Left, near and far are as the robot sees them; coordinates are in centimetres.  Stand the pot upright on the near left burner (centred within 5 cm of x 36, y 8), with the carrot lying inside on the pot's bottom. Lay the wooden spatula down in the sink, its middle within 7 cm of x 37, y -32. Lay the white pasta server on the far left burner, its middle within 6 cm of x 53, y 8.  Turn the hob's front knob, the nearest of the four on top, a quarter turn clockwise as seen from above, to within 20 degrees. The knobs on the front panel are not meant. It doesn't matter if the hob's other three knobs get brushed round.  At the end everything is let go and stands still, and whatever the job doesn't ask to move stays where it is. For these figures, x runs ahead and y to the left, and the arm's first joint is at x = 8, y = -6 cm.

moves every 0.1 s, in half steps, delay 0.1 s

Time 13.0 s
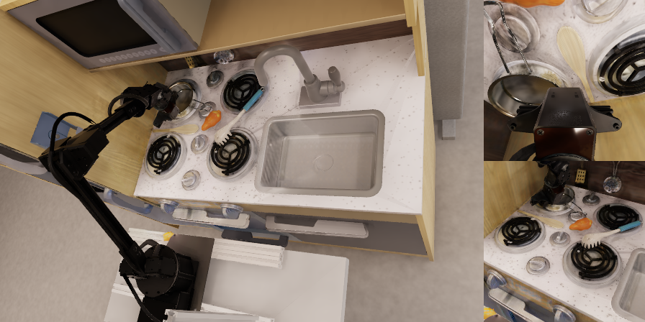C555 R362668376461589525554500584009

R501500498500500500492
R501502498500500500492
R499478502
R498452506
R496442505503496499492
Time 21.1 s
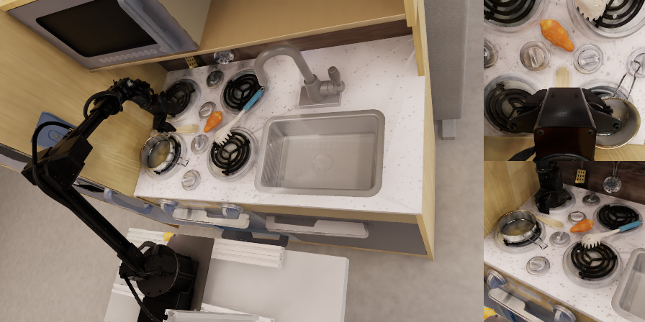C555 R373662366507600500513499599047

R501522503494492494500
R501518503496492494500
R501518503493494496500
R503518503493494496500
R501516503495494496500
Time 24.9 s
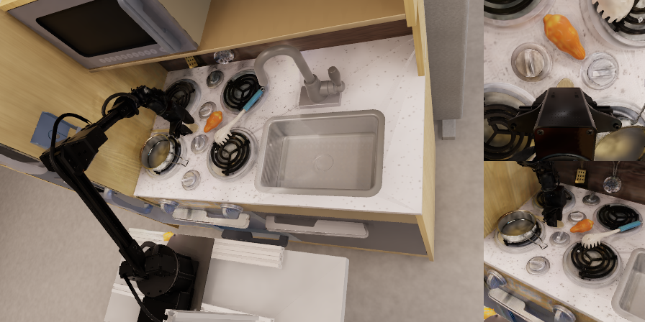C555 R375675367514599494506505600028

R499500502502500501473
R502480501504500499490
R503456503509500497490
R501446504522500497490
R499438508532500498490
R496458505521498499490
R499478504509500499490
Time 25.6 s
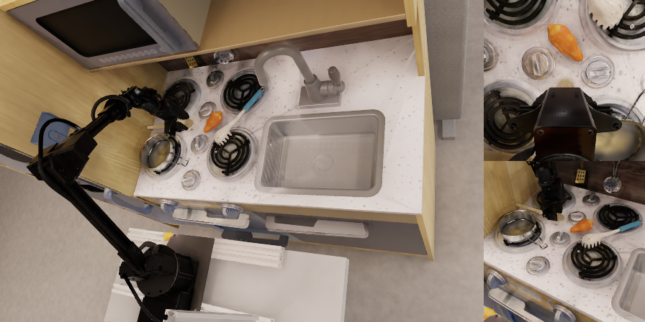C555 R375667367516598507505492600028

R499488504
R497492503
R499492502
R499492502
R499492504
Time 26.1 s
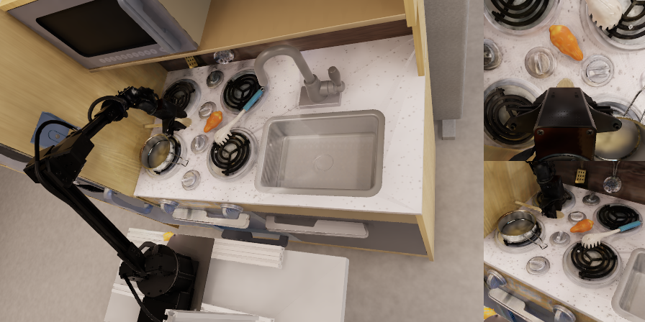C555 R375667367517598508505491599028

R499496502
hold
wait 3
R523476495504498499490
R547450490511496497490
R562446482512496495490
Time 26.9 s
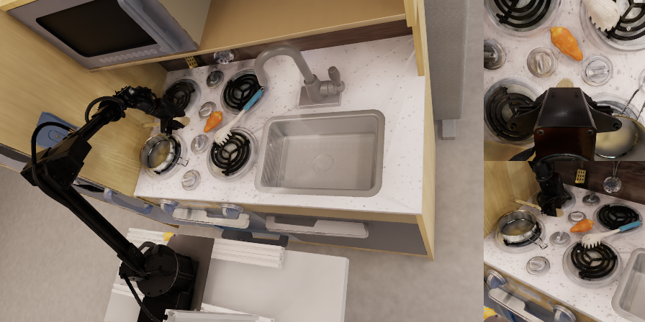C555 R376663367517598511503488599028

R570458478509498497490
R569470476505498497490
R571482475
R572490471503500499490
R575496470
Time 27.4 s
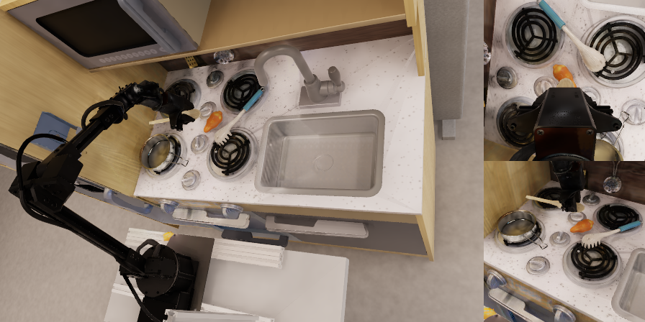C555 R393655361520596519497482598028

R573498469500502500490
R576498472
R575502470499502502490
R576502472499502502490
R577502470497502501490
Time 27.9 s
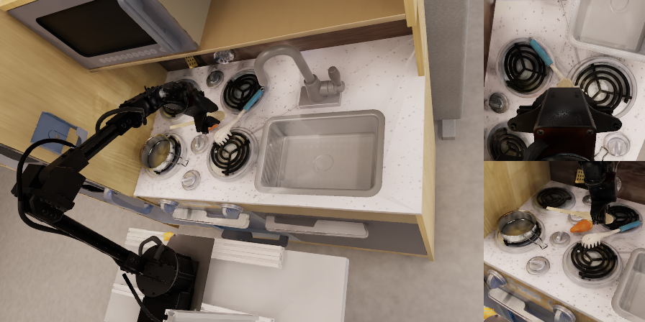C555 R410655355520596519493482598028

R576502472497502501490
R576502472
R578504475497502501490
R578504475
R576510472495504503490
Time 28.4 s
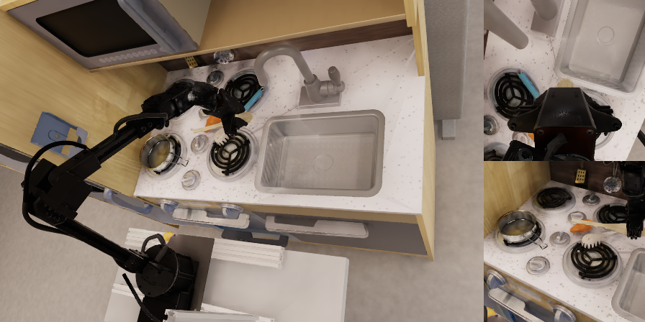C555 R428654349521596518490483598028

R576508472495502503490
R574510471495502503490
R572514471494502504490
R570520472494502504490
R571522470494502504490
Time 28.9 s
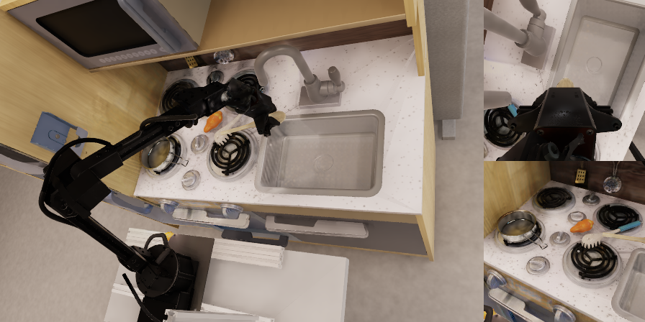C555 R446654345522596517488486598028

R568530471492502504490
R568538471492502504490
R562542470492500506490
R551556472491500508490
R538568479491500508490
